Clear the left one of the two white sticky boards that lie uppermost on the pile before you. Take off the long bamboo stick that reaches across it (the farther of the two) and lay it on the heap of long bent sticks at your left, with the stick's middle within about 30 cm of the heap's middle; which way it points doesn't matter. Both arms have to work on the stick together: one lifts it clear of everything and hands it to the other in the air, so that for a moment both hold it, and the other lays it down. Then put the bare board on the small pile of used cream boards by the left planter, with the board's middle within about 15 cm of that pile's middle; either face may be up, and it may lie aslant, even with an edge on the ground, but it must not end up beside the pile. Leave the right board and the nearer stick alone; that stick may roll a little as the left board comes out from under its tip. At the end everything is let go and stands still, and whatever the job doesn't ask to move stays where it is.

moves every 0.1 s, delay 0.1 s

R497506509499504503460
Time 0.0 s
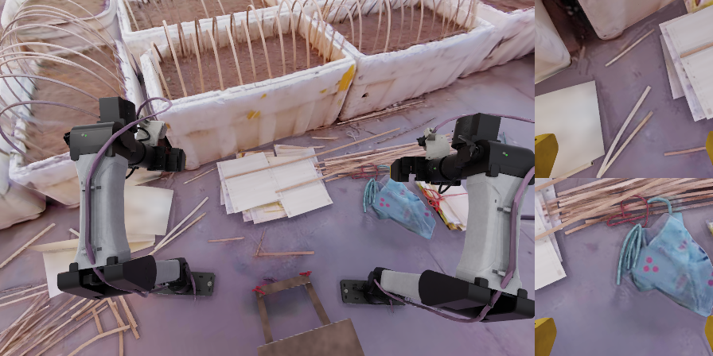C558 R605633336505588547600498493094 L428634347504589546600499494094

R494511518499507506460
R489522535498515511460
R486530549497520516481
R484536560496526519489
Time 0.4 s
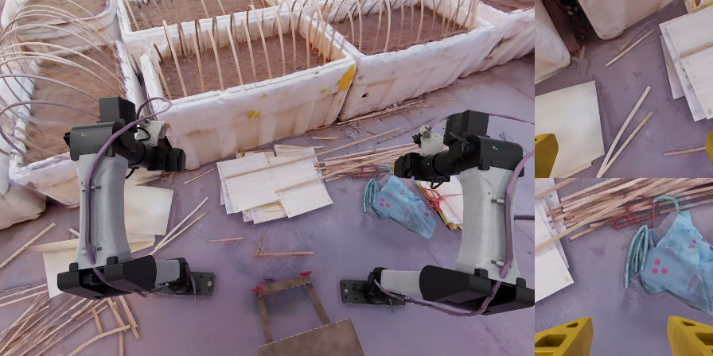C558 R603637342502589545599505487042 L428634347504589546600499494094

R483538565497530521500
R481535567498532522500
R480530568500533522500
R479527570501533523500
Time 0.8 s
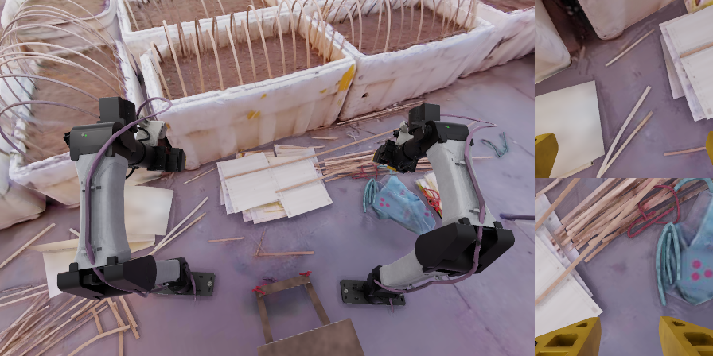C558 R597652360495593536590520461036 L428634347504589546600499494094

R478528570501533523500
R477532570500532524500
R475534570500532524500
R475537569499530523500
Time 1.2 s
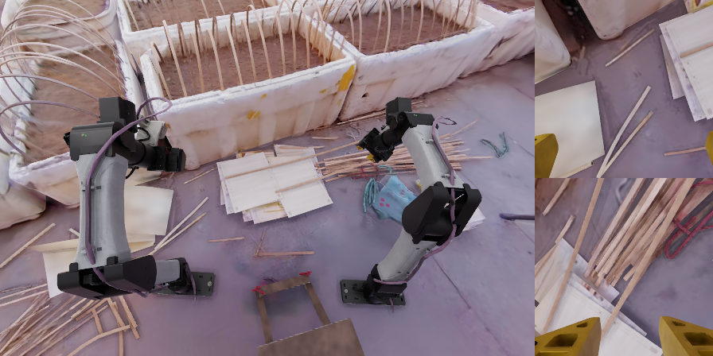C558 R591664381488592536568534435036 L428634347504589546600499494094

R474540568499529522500
R476543559500523518500
R478546549500517514500
R482539534500510509500
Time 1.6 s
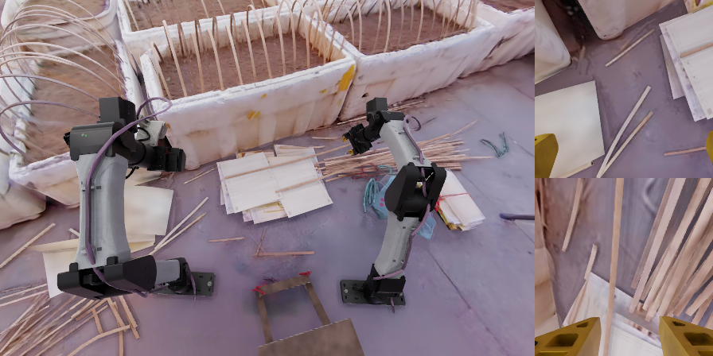C558 R584679400481591538542542419036 L428634347504589546600499494094

R486529528502506505500
R491514518503503503500
R494504513503502502500
R496499509
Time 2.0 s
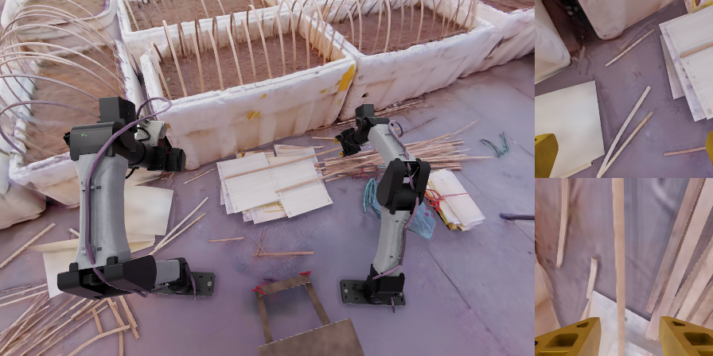C558 R581689407479590538534544417036 L428634347504589546600499494094

R497500506
R497502505
R497503504
R497503504
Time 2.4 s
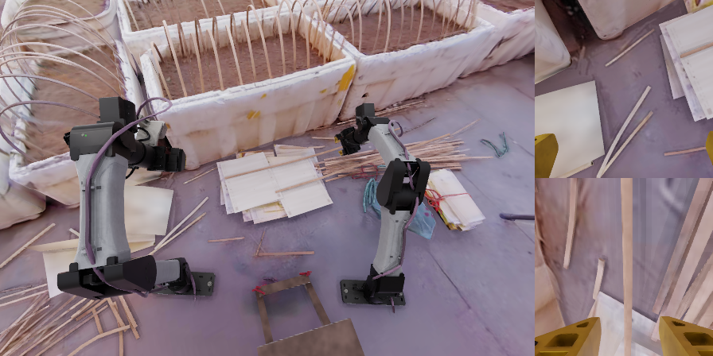C558 R581688408479589540533545417036 L428634347504589546600499494094

R497503503
R497503504
R497503503
R497503503
R497503503
R497503503
R497503503
R497503503
R497503503
R497503503
R497504502
R497503501
hold
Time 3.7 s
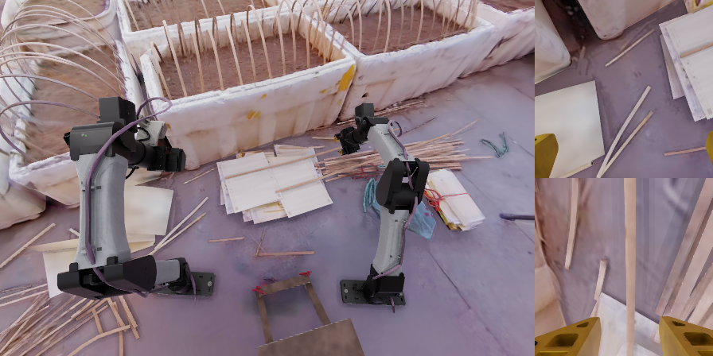C558 R581689408478589540533545417036 L428635347504589546600499494094

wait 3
R497512504
R496523507
R494532511
R493536512
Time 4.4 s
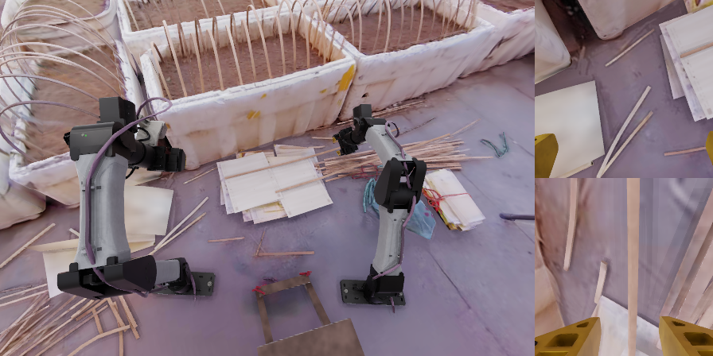C558 R579692410478589540533546417036 L428635347504589546600499494094

R494533512
R495526512
R498517507
R500517500
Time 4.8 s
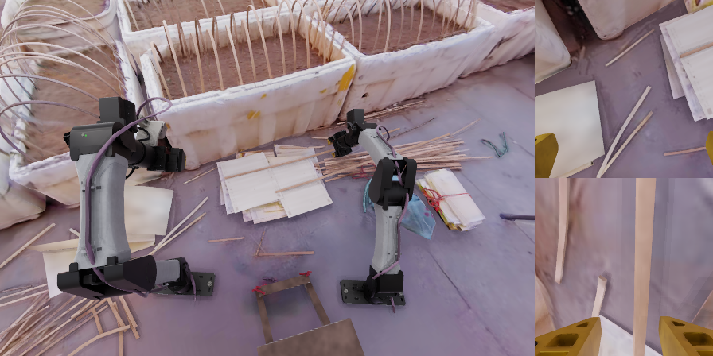C558 R577699415477588542533548419036 L428635347504589546600499494094

R501515496496500499464
R501514493496500499464
R501510494496500499485
R502509494497500498494
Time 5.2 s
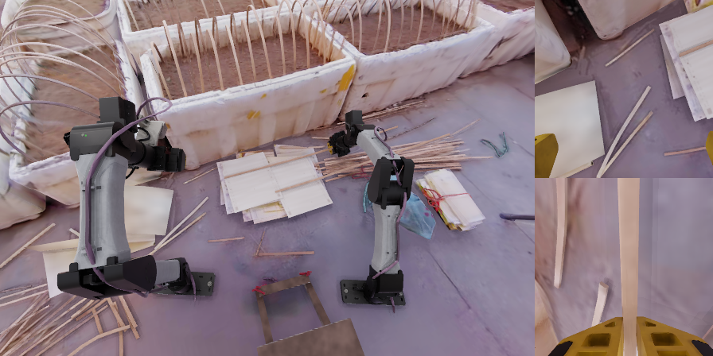C558 R576701416476587542533548419007 L428635347504589546600499494094

R502509494497500498494
R502509494497500498494
R503500491496500499494 L512497500502504500460
R504491489496500499494 L524494501503509500460
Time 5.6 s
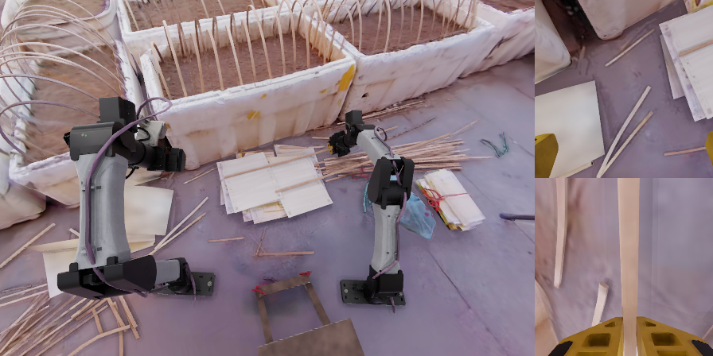C558 R576701416476587542533548419007 L428635347504589546600499494086

R504475485496500500494 L545488502507516501473
R505459481497500501494 L561483502510522501494
R498438477500499501494 L572477503513525500500
R491418474504498501494 L574474504515525500500
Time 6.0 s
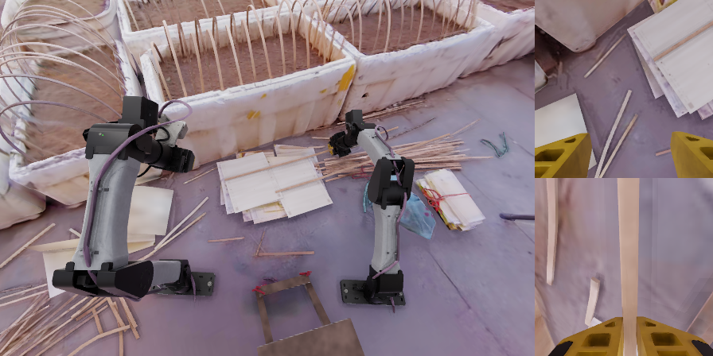C558 R577700413477589538534544417007 L444633347513587547596500473050

R477406474510496499494 L575477510516525499500
R465406472513494498494 L577481515516524499500
R454419469514492496494 L577494524515522499500
R450433469514492495494 L578502529514521499500
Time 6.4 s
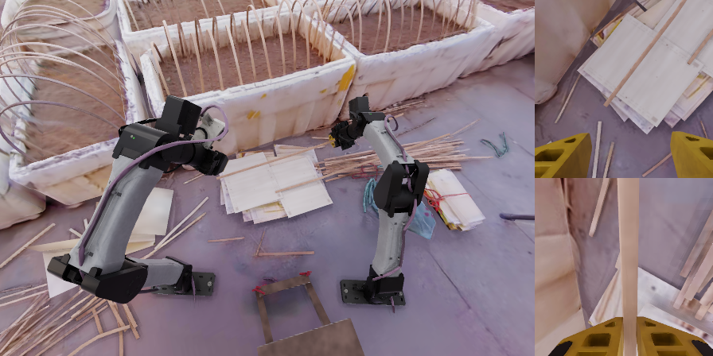C558 R569676406475586545538551423007 L469629347528582550583505445050

R454443472515493494494 L574513535514518499500
R459443477517494494494 L571522538513517499500
R467445483518496494494 L566528539512515499500
R473445487518497495494 L563527539512514498500
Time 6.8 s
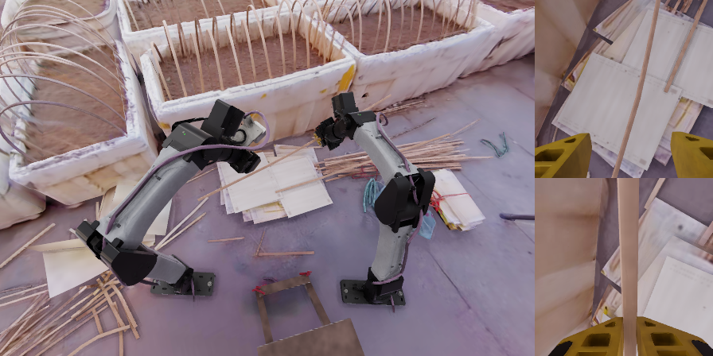C558 R550662397473582550550557434007 L491637355538579549570510429050

R483453491515499496494 L551518532511512497500
R490461493513500497494 L542511526510510496500
R499470496510502498494 L527501517509507496500
R504473498508502499494 L517496510507505496500
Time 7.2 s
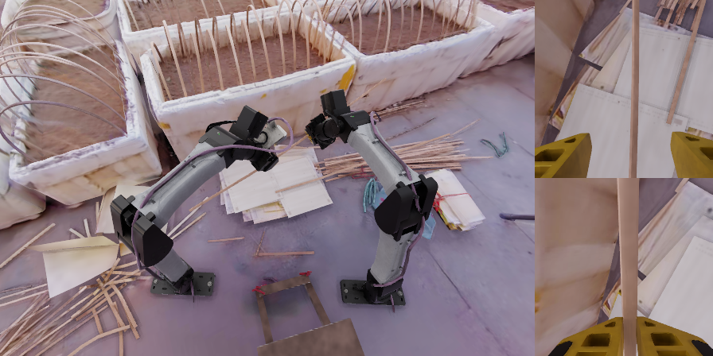C558 R541654393473578557555561443007 L505646364542576550562515423050

R507476499507502499494 L511495504505503497500
R507477499507502500494 L509497502503503498500
R507476498507502500494 L508498501502503498500
R506476498507502500494 L507499501502503499500
